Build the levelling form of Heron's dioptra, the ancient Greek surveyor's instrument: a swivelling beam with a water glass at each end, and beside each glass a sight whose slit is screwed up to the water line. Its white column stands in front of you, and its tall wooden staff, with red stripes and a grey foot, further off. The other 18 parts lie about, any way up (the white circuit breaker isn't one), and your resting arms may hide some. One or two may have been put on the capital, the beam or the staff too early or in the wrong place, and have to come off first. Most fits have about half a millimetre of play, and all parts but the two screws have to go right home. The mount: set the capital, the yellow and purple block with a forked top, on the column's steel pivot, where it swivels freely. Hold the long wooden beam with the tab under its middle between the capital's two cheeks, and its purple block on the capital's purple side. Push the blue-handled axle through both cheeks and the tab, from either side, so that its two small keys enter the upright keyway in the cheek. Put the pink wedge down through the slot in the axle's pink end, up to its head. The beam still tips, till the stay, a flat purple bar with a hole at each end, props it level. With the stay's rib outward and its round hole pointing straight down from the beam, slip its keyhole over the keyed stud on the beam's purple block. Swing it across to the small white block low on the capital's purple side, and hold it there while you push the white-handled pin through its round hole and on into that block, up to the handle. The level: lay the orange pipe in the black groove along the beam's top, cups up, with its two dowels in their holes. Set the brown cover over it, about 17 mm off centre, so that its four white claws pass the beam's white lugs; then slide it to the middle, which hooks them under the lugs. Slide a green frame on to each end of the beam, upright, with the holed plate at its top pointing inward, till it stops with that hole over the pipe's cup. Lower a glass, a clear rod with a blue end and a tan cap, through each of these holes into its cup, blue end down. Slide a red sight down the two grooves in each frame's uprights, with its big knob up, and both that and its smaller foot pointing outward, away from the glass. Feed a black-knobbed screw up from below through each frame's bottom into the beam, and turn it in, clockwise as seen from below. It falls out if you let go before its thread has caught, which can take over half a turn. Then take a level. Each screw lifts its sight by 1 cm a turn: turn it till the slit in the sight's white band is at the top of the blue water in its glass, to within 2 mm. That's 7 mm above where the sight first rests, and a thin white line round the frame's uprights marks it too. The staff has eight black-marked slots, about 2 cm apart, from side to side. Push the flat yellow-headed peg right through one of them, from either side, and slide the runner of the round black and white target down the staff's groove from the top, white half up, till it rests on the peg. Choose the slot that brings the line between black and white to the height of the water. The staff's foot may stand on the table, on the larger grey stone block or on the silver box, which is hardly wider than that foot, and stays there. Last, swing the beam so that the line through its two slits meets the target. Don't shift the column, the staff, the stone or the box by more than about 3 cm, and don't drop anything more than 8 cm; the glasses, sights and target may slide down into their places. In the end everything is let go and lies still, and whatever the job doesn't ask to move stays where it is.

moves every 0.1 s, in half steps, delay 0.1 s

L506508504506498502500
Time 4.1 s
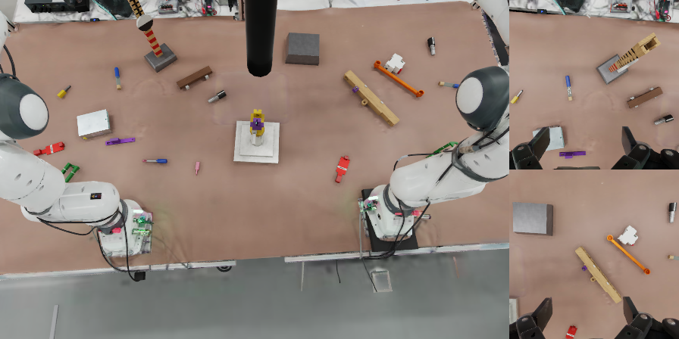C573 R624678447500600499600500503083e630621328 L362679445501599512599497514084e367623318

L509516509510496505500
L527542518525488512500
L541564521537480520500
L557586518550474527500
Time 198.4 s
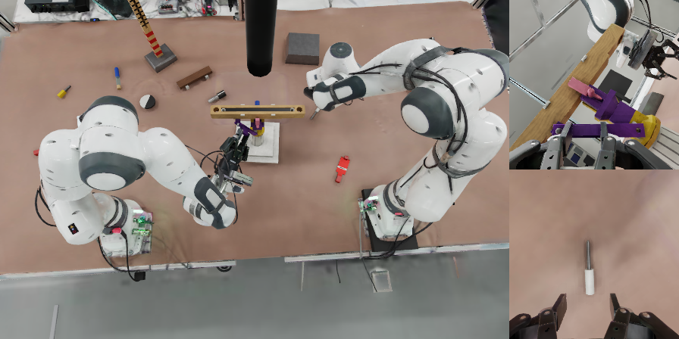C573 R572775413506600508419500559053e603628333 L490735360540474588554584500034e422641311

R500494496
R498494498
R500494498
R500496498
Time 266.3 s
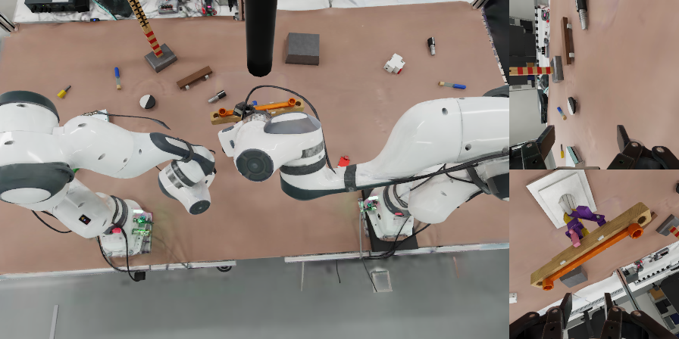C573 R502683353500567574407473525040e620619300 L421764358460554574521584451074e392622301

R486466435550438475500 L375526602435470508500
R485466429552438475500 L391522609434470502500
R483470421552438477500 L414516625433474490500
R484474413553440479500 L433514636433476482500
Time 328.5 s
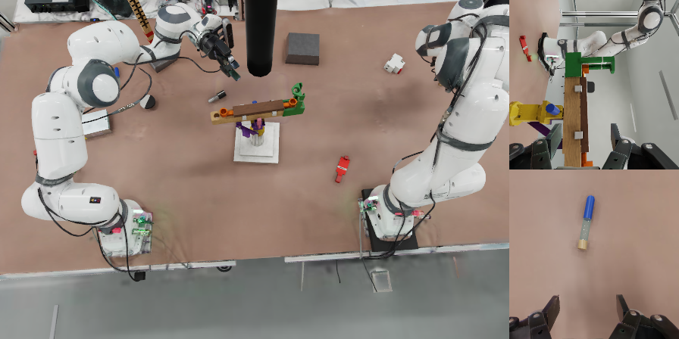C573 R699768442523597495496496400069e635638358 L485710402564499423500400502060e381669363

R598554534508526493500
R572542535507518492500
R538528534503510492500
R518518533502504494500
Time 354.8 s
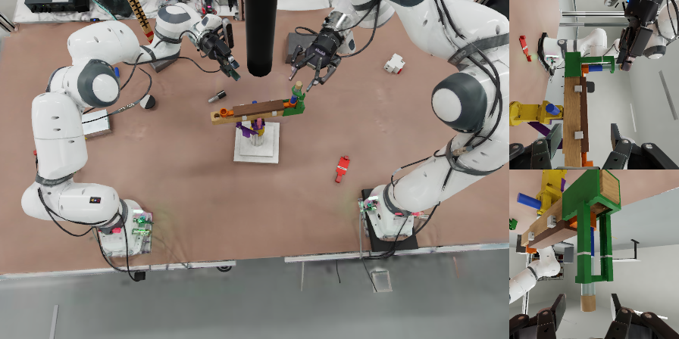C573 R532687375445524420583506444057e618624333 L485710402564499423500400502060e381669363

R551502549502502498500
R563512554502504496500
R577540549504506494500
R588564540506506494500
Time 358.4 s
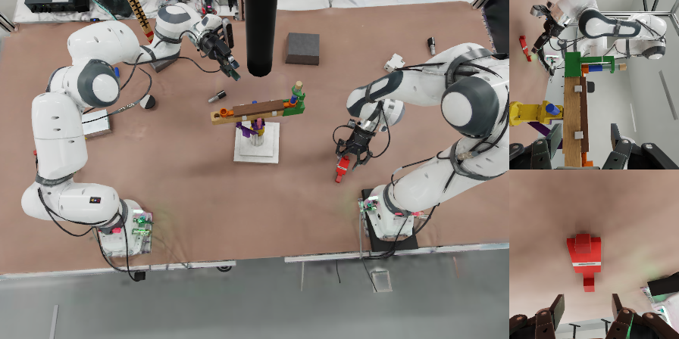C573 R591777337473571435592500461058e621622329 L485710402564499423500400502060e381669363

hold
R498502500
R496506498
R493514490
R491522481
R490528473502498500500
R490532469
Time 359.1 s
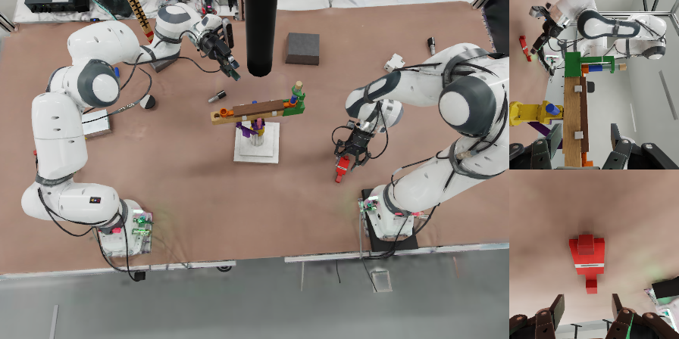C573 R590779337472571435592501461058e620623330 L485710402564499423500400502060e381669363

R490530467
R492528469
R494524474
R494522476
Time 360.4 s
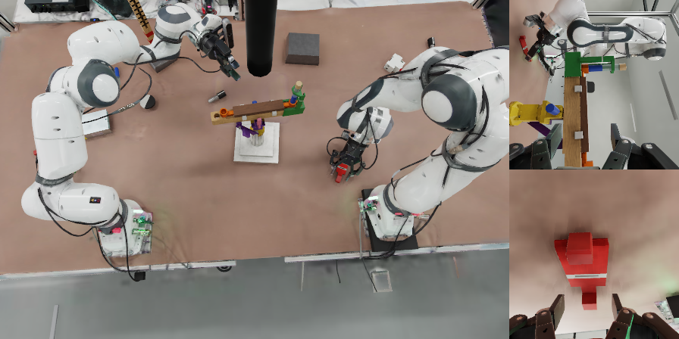C573 R587787330473571435592501461058e614626336 L485710402564499423500400502060e381669363

R500500496
hold
hold
hold
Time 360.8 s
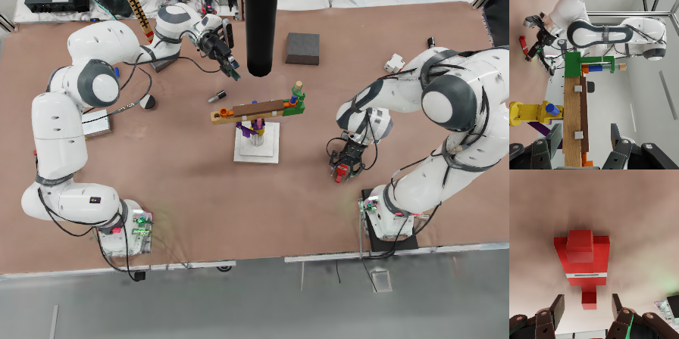C573 R587787329473571435592501462058e613626336 L485710402564499423500400502060e381669363

hold
hold
R500498502500502500460
R500498502500502500460
R500498500500500500460
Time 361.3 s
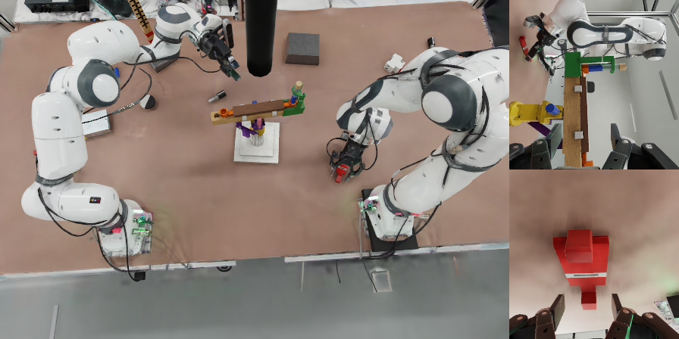C573 R587787329473571435592501462050e613626336 L485710402564499423500400502060e381669363

R500498500500500500460
R500498500500500500473
R500498500500500500482
R500498500500500500482
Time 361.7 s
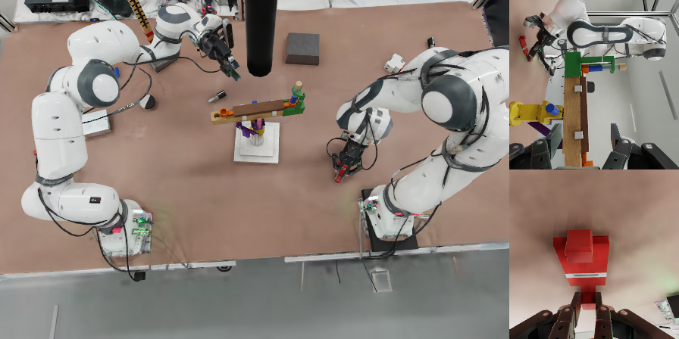C573 R587787329473571435592501462018e614626335 L485710402564499423500400502060e381669363

R500498500500500500482
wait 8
R502492500
R502484500
R498462504498502502490
R496440506496504502490
R489408513490512505490
R483384521484518507490
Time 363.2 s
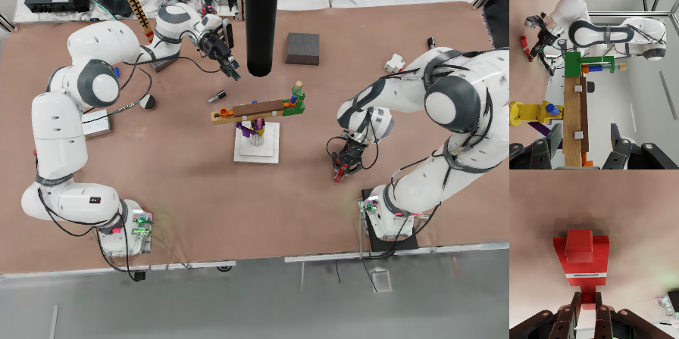C573 R586784329471570435592501461018e616625333 L485710402564499423500400502060e381669363

R474362532475528512490
R465350542469536516490
R458344553463540520490
R456344561458542523490
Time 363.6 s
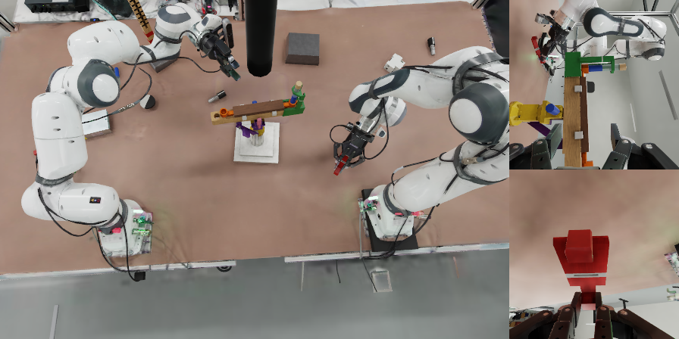C573 R580766333456559432585502447018e624621324 L485710402564499423500400502060e381669363

R452346565456542527490
R443348569456544531490
R439350570456542535490
R439348570456542537490
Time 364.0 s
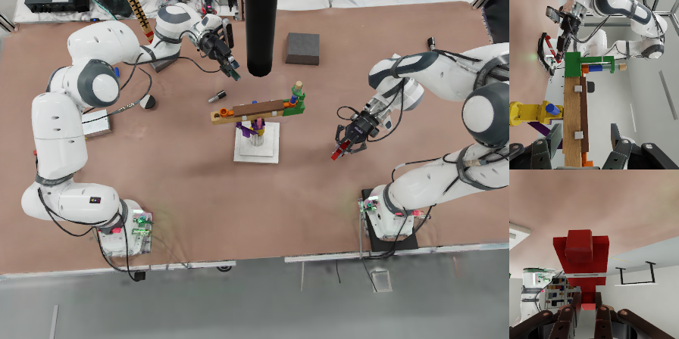C573 R573743341434535434571501429018e630619320 L485710402564499423500400502060e381669363

R443348571457538539490
R445348571459536541490
R447348571463534546490
R449348571465534548490
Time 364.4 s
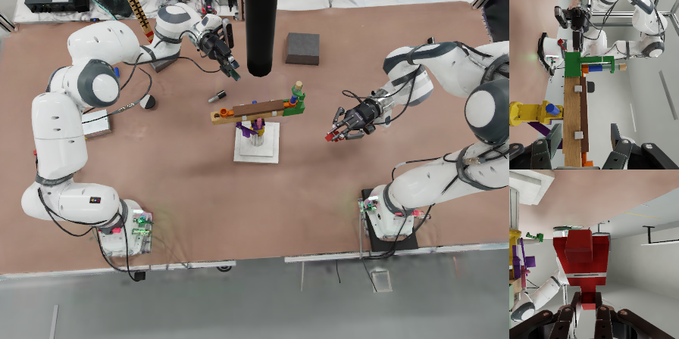C573 R563721350417506445555499416018e631619320 L485710402564499423500400502060e381669363

R451348571467530550490
R451350569469528552490
R452352565470526554490
R450356559474524556490
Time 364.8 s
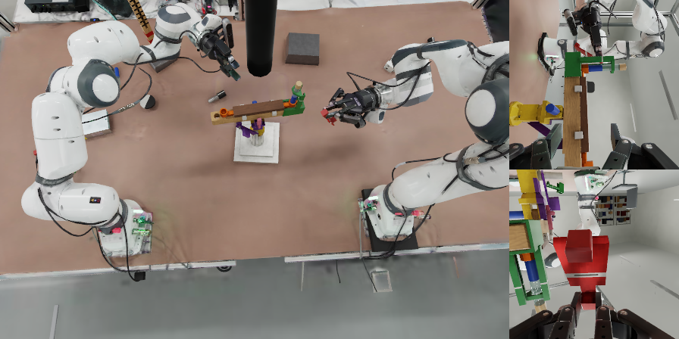C573 R555698361411475462540499408018e631619320 L485710402564499423500400502060e381669363

R446358555478522557490
R445360553480520559490
R449374551484516555490
R453390547489512551490
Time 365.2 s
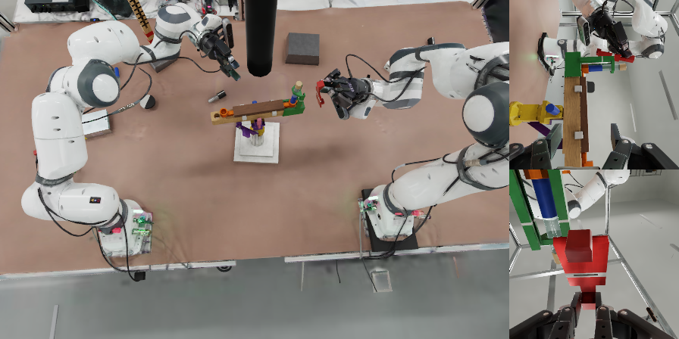C573 R546675370419445478525501403018e629619320 L485710402564499423500400502060e381669363

R463430540491508542490
R472464536494504532490
R478494531495502520490
R484510527497500512490
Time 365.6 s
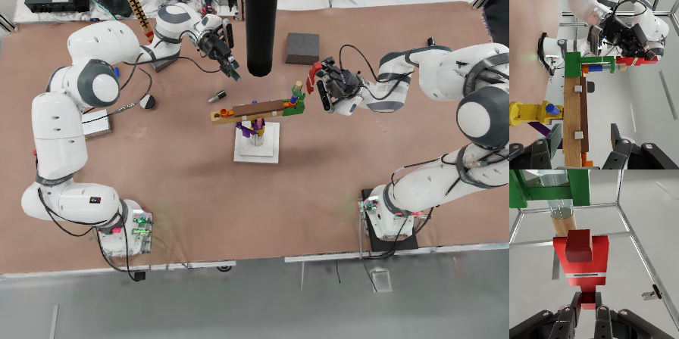C573 R542663374431429485519502402018e626620322 L485710402564499423500400502060e381669363

R487512521499498508490
R489508517500498506490
R489504515500498506490
R489500513
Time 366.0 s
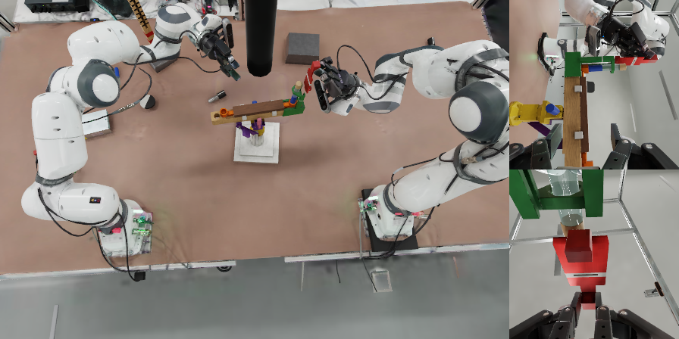C573 R541664375432428486518501402018e624621325 L485710402564499423500400502060e381669363

R489500511
R489500511
R489504509
R491504509
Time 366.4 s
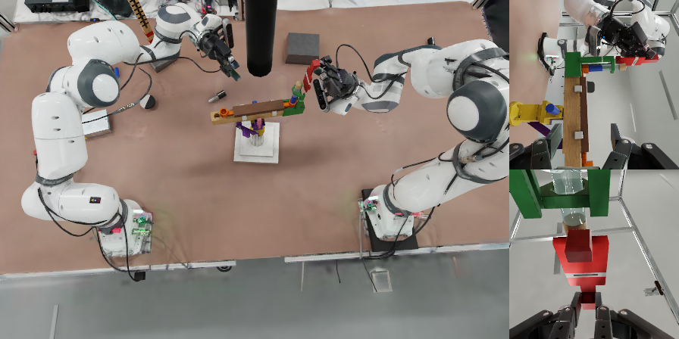C573 R541664376433427486518502402018e623621326 L485710402564499423500400502060e381669363

R498504506
R502502504
R504498502
R504496498
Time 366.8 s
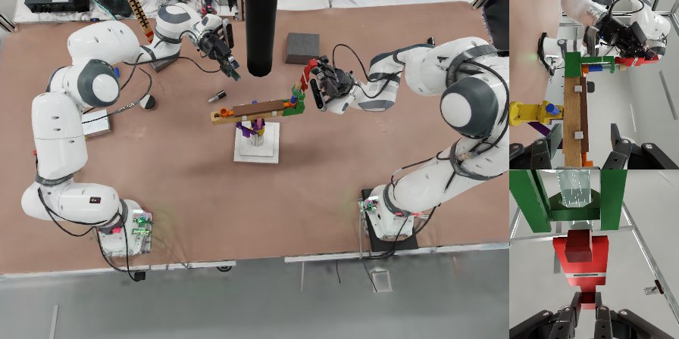C573 R539665377434426486519502402018e621622329 L485710402564499423500400502060e381669363

R504496496
R502496496
R502496494
R502496494
R502496494
R502496494
R502496496
R502498496
R502500496
R502502496
R502504498
R502506498
R502504496
R502504496
R502504496
R502504496
R502504496
R500504496
R500504498
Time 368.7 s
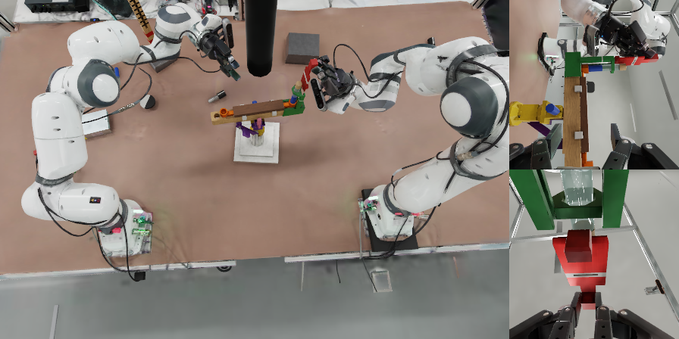C573 R540665377434426486519501402018e621622329 L485710402564499423500400502060e381669363

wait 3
R500504498
R500506500
R502504500
R502504502
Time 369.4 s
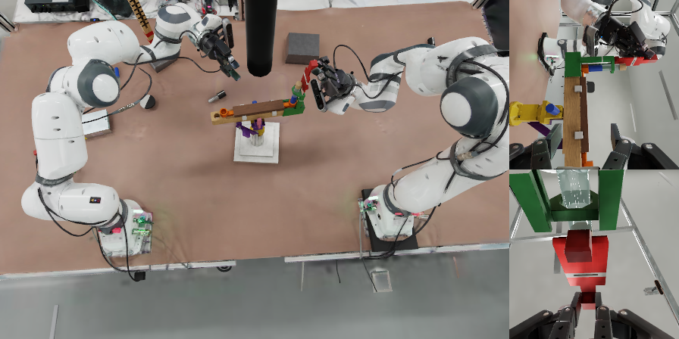C573 R540665377434426486519502402018e621622329 L485710402564499423500400502060e381669363

R502504502
R500504502
R500504502
R500504502
R500504502
R500504502
R500504502
R500502502
R500502504
R500502504
R500502504
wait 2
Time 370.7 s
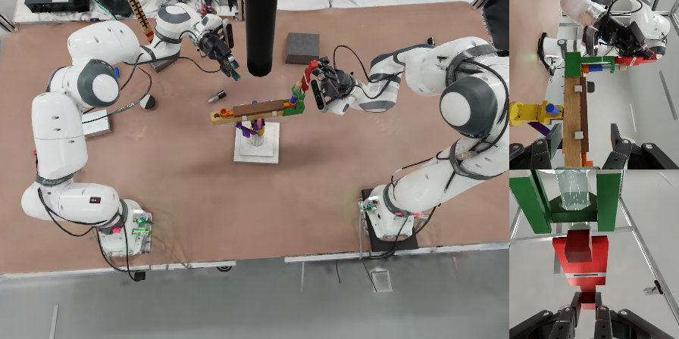C573 R540666376434426486519502402018e621622329 L485710402564499423500400502060e381669363

R500500504500500498490
R500500504
R500500504
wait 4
R498502502
R498506502
R498508502
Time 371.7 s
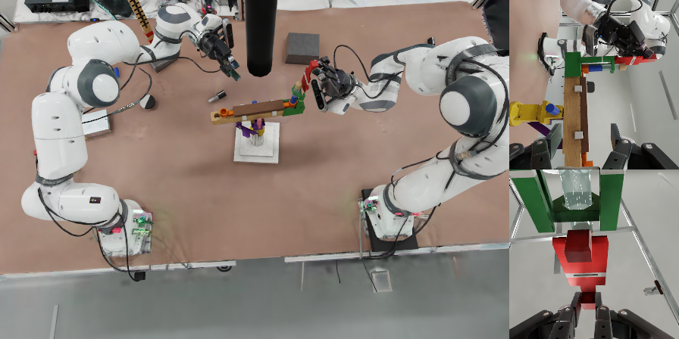C573 R540666377434426486519502402018e621622330 L485710402564499423500400502060e381669363

R498510502498498498490
R496508502
R494508504
R494506504
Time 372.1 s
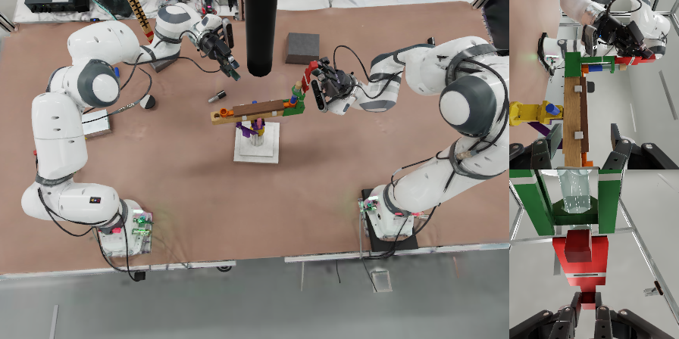C573 R540666377433427486519502402018e621623330 L485710402564499423500400502060e381669363

R492504501
R492504501
R490504499
R490504499
R492504499
R492504499
R492504499
R492502499
R492502499
R494500500
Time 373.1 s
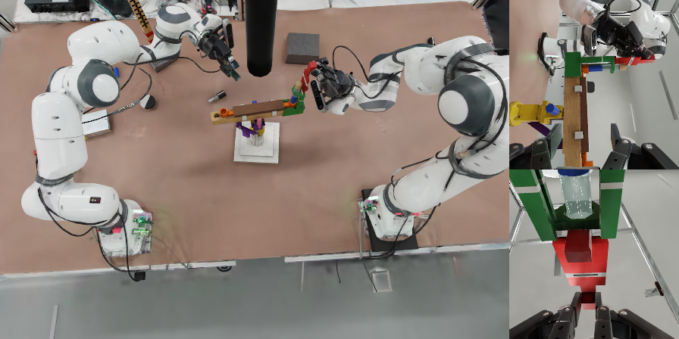C573 R539667377433427486520501402018e620623330 L485710402564499423500400502060e381669363

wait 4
R500500502
R500504502
R500506502
R500510504
R500510502
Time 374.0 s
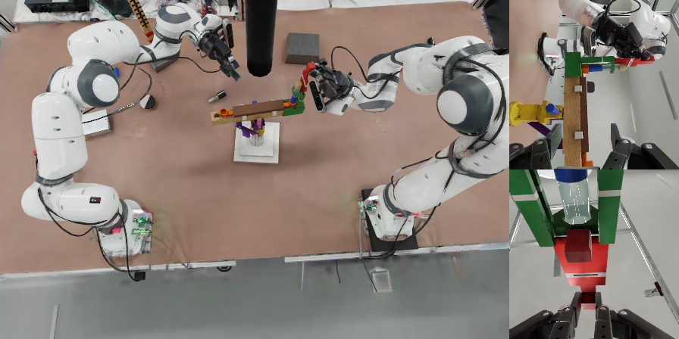C573 R539668377433427485520501402018e620623331 L485710402564499423500400502060e381669363

R500512502
R502508502
R502506500
hold
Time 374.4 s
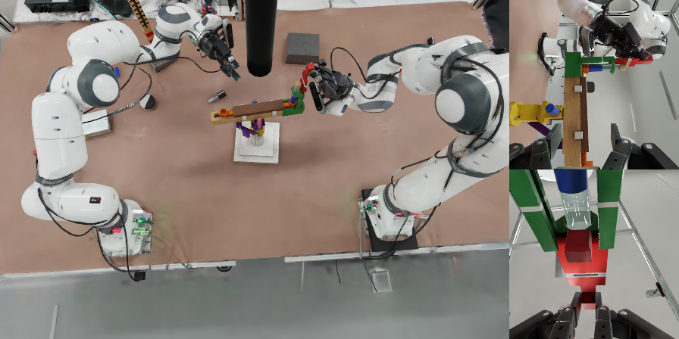C573 R539669377433427486521500402018e619623332 L485710402564499423500400502060e381669363

hold
hold
hold
hold
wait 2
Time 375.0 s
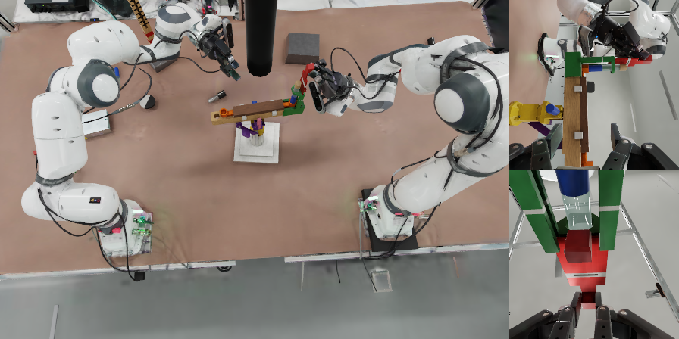C573 R539669377433427486520500402018e619624332 L485710402564499423500400502060e381669363

hold
hold
hold
hold
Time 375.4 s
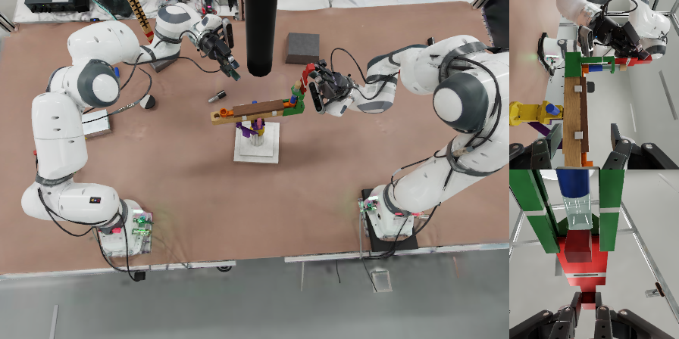C573 R539670377433427486519501402018e619624333 L485710402564499423500400502060e381669363

R500510498
R500522498
R498532500
R498542498
R498544498
R498544500
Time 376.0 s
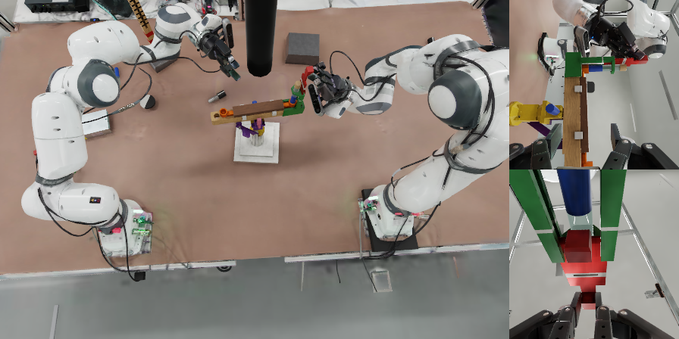C573 R539673377433427487519500402018e617626336 L485710402564499423500400502060e381669363

R498544500
R498542498
R498540498
R500540498
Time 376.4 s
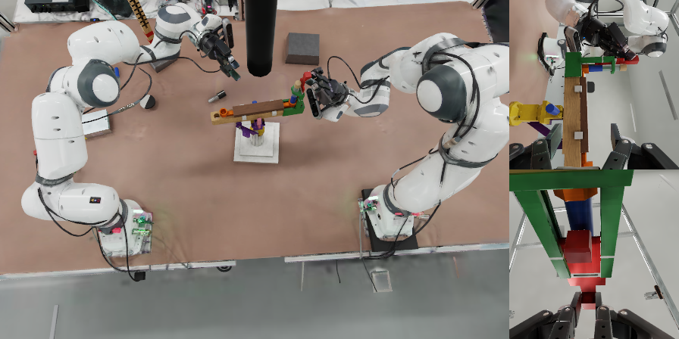C573 R538680377433427487519500402018e614629341 L485710402564499423500400502060e381669363

R500540498
R500540498
R500528496
R500516496
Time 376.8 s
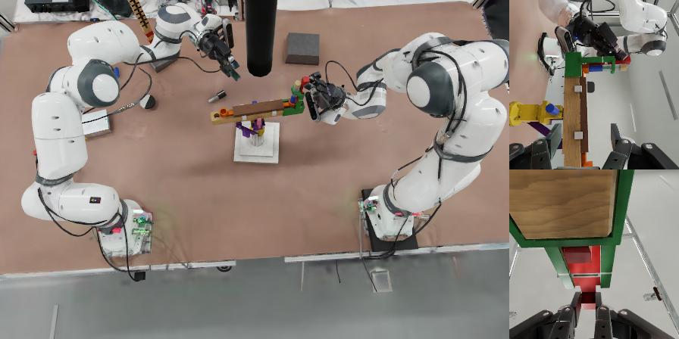C573 R538685378433427487519500402018e611632346 L485710402564499423500400502060e381669363

R500506496
R500500494
R500498494
R500498496
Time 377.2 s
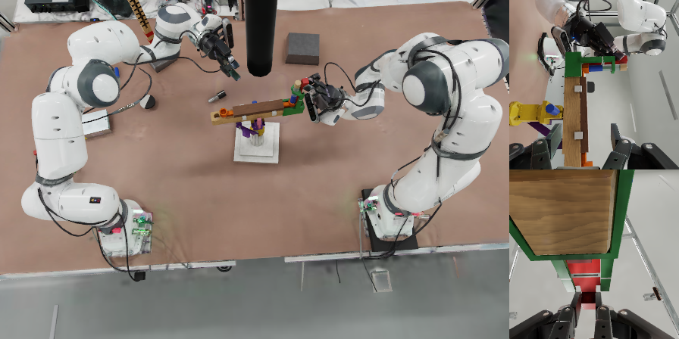C573 R538687378433427487519500402018e610634348 L485710402564499423500400502060e381669363

hold
hold
hold
hold
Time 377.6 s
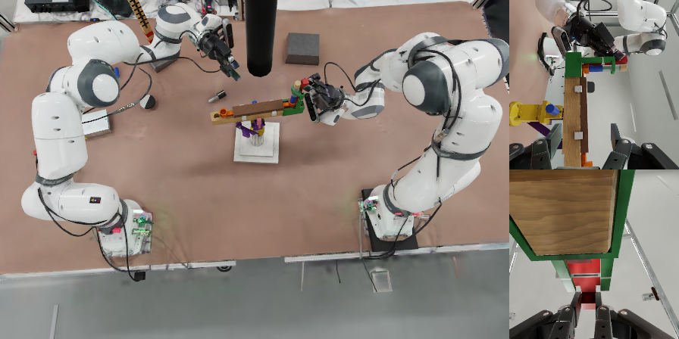C573 R538687377433427486520501402018e610634348 L485710402564499423500400502060e381669363

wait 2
R502500498500500500526
R502500498500500500526
R502500500500500500526
R502498500500502500519
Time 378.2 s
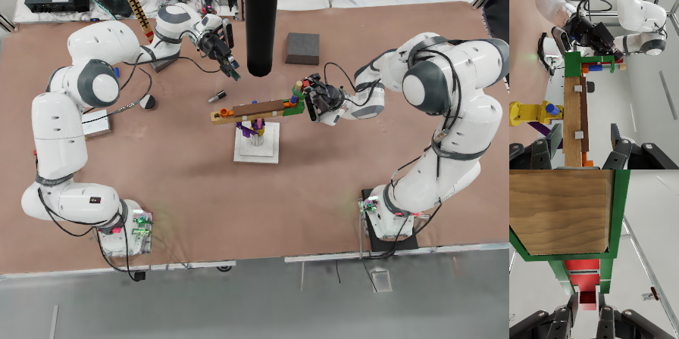C573 R538687377433427485520501402031e610634348 L485710402564499423500400502060e381669363

R502498502500502500506
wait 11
R506500500 L488504495500498504500
R512502501 L477506490498496506500
R530504500500498500500 L445514476493492514500
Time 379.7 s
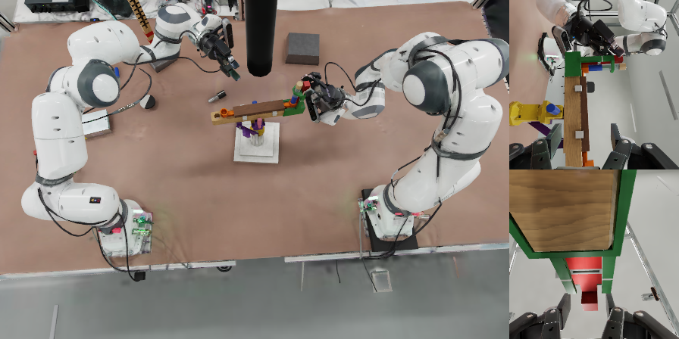C573 R538687377433427486519501402044e611634348 L484710402564499424500400502060e381669362

R546508497500494498500 L416518461489488521500
R556508474502484496500 L381522444484482529500
R561508456502476494500 L358522429482478535500
R549504417505462492500 L347524418480476537500
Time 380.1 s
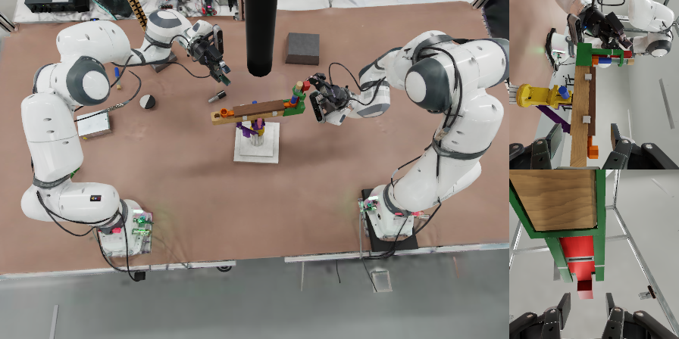C573 R543688376432428482524501403044e612634349 L474715400567500426509401509060e375662360

R536498384505450488500 L345526410479474539500
R525494355509438485500 L350528406479474541500
R520490339511432483500 L354530406479474541500
R527498333515428479500 L358532407479476541500
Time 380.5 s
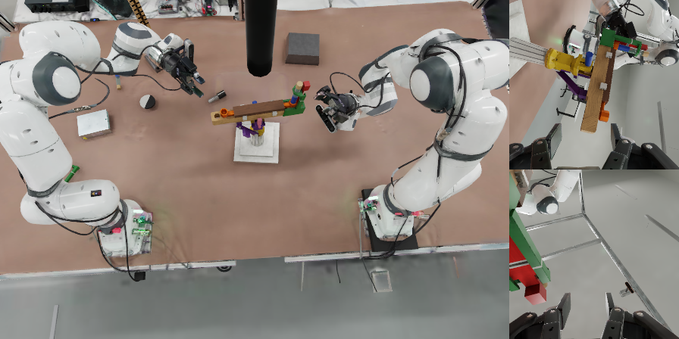C573 R550690359436433463548502413044e615632347 L450720391575504434524405522060e365647350

R535504330518424475500 L358532407479476543500
R549510335520424475500 L360532409479478543500
R558514339522424475500 L359532411479478543500
R572520348524424475500 L361530413479478541500
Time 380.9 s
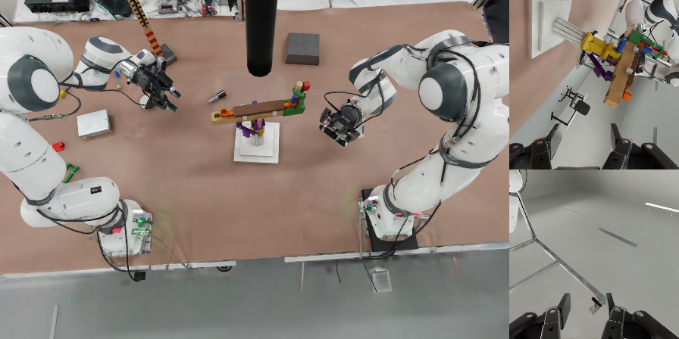C573 R557691334449444435578503437044e616628340 L428726380580511441538415536060e360636338

R579524355526424476500 L361530415479478541500
R594530374530424476500 L361530415479478541500
R605534389531422478500 L363530417479478541500
R618538405535422480500 L365530417479478541500
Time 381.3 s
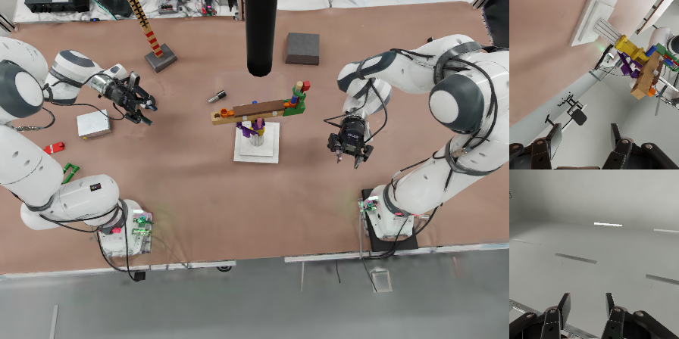C573 R570696313474458413596500472044e617624332 L405733370583520448548428549060e356630329

R626540416537422480500 L365528419479478541500
R627542430539422482500 L367528421477478541500
R628544440541422485500 L367528421477478539500
R623544464545424489500 L367530423477478539500
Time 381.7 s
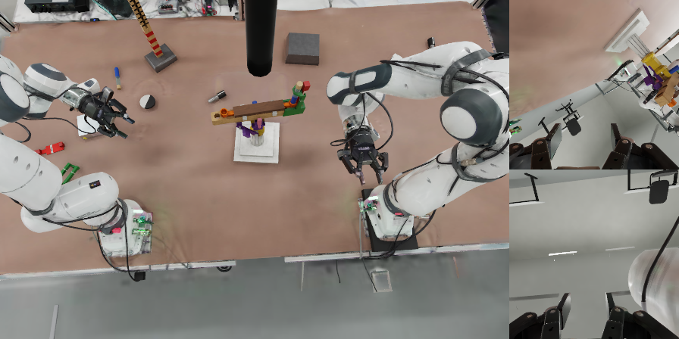C573 R589703301509476403599493511044e619621324 L383739359583531454555444563060e353627321

R583530481533446492500e524486445 L411518444486484529500e497482454
R580528497534446494500 L411518444486486529500
R587534518538442496500 L404522440482486531500
R600542532542432497500 L382526430480482537500
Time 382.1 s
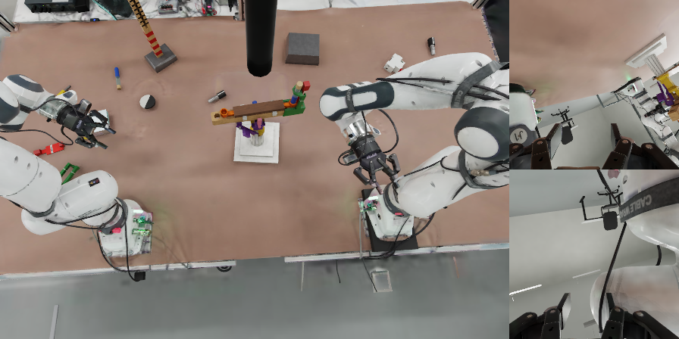C573 R604709299539493408591486539044e621619316 L365743351582539459556459572060e350625317

R595544544546426501500 L368528427478478537500
R564528532532446502500e527494450 L407516446484484527500e492490467
R535512516520468501500e519496461 L450504469491490517500e502492474
R518502507510484501500e510498475 L485496487495498510500e509492483
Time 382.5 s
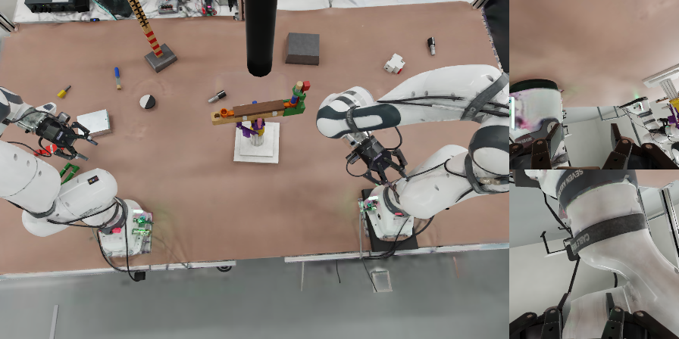C573 R616715304565509424575476561044e624618310 L347748342580547462553474580060e347625314

R512500505504492500500e503500484 L498492494497502508500e513492485
R510498507e499500488 L500492496497504508500e513492485
R534512526514476501500 L456504475491496517500
R533512524514476501500e508498468 L457504477493496516500e503494484
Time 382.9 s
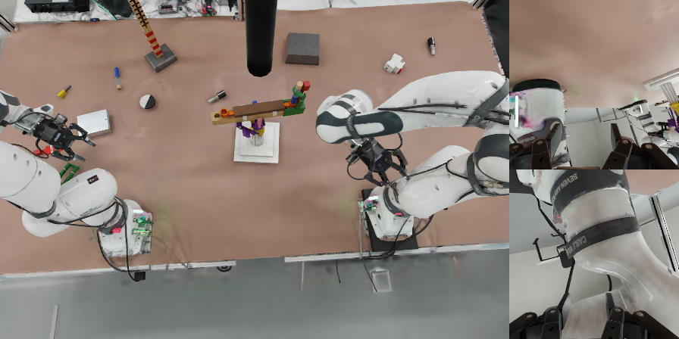C573 R618716305569512428572473565044e625618307 L346749341579548462554477581060e346625314

R521508513510482503500e508500468 L467502482495494510500e501496486
R510500503504490502500e504500472 L483498489498496504500e501496490
R506498502e499500478 L490498493e500498494
R514510531514476507500 L450510475493492512500
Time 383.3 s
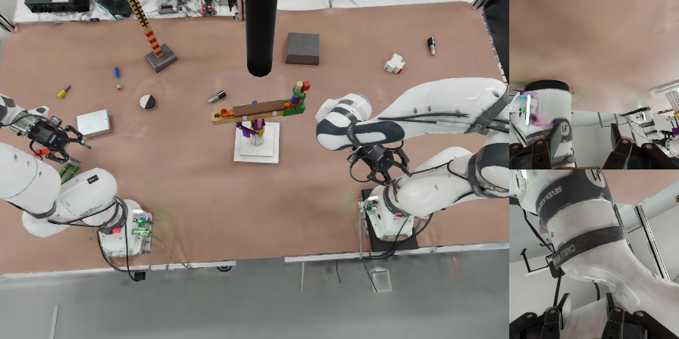C573 R621717307575515435566470569044e625618304 L342749339577551462553482583060e346625312

R522520560525454510500 L405522456486486523500
R515526585535438514500 L369530442482480529500
R504526596539428517500 L354534436480476531500
R487522601541424521500 L352538436478476531500
